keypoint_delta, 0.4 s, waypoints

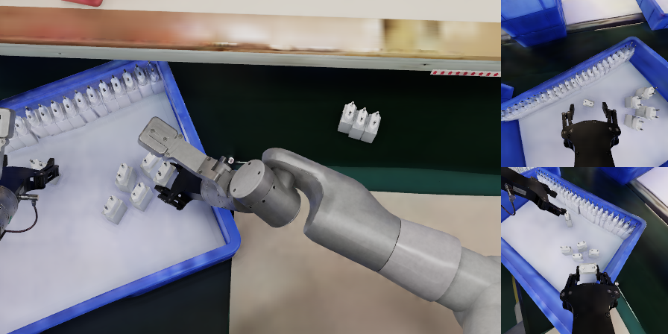R -131 969 301, -60 73 32, 47 1 88, 36. L -372 972 328, -4 74 67, 99 9 -5, 70. Camera 1102, 0 95 32, 100 0 0

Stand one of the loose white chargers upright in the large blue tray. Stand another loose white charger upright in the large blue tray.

R480557496515504522490503476 L500500500504501500495500500
